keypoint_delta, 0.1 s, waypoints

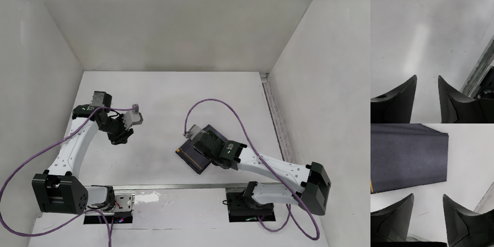R 143 806 347, -9 74 67, 61 -49 62, 45. L -235 781 370, 45 87 18, 39 -1 -92, 32. Camera 955, 3 87 49, 100 -3 0

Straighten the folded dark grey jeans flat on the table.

R521492515458510441458538467 L500501499502500497499499505
